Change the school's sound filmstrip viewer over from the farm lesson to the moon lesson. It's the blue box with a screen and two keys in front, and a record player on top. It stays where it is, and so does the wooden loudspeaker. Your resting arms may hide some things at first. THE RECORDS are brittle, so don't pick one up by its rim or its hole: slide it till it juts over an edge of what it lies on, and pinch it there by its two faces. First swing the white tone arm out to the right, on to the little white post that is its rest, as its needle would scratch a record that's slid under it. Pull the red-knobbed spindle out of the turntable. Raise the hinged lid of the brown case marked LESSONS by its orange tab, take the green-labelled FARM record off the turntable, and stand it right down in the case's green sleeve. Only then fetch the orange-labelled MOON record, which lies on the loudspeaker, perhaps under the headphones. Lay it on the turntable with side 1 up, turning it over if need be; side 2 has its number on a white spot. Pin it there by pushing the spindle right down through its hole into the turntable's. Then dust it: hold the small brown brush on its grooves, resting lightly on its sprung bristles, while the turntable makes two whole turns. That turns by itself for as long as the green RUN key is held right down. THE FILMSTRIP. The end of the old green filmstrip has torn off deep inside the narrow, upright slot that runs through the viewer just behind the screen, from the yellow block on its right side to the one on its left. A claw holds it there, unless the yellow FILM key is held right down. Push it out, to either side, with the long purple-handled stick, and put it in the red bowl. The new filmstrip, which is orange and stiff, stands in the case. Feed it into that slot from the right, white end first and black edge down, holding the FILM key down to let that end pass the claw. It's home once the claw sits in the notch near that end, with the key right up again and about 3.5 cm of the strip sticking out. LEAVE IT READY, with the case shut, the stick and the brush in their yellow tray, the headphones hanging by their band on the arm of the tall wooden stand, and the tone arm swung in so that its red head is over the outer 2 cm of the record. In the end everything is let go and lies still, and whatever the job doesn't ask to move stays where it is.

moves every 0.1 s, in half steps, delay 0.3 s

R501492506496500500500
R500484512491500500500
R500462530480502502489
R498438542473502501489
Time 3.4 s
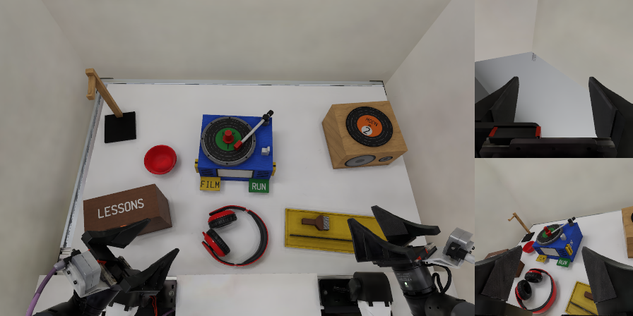C566 R571638284467481592582543538089 L468638272564484576428521566088

R495422560470504499484
R495426574467506498491
R497442582469512494485
R498454583470516491490
R495464565477512492494
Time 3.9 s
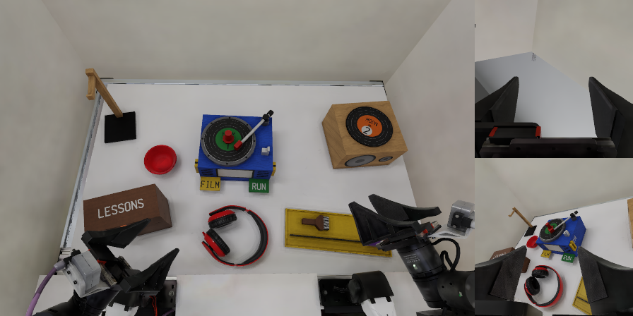C566 R568631291463497593580550534073 L468638272564484576427521566088

R487470562482510492491
R487474567483510491492
R485474563486508492494
R475478566485506490492
R472486568484506488492
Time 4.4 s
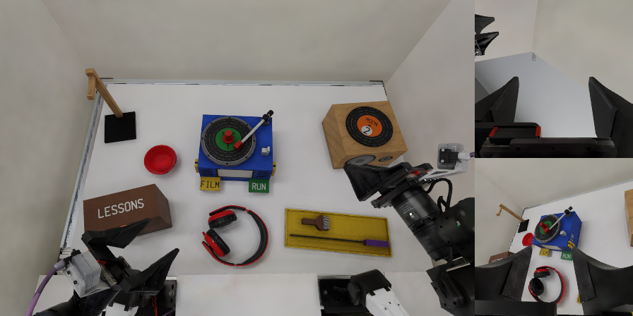C566 R565626307467519592584551520056 L468638272564484576427521566088

R469486560487506489495
R468490561489506488492
R465494561490506487493
R466494558490506487495
R460502559490506485493
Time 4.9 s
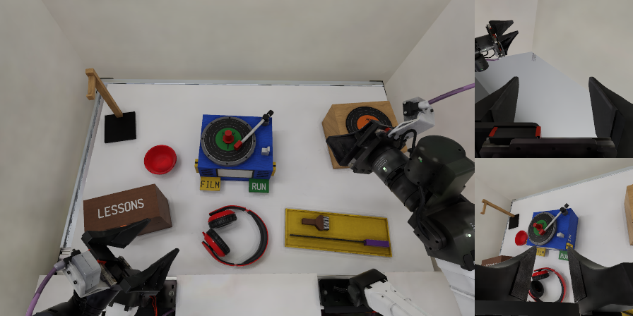C566 R557628322470536588588546511045 L468638272564484576428521566088

R459510557490506485493
R458508553491506484495
R456516552493506483493
R455520550493506483493
R454520549494504485495
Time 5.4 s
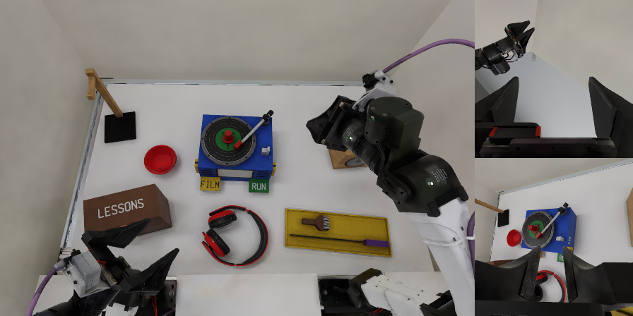C566 R547632335473548584592539507032 L468638272564484576428521566088

R453524547495504482493
R453528542495504482494
R451530539495504482495
R451534536497504481493
R452538533497504481493
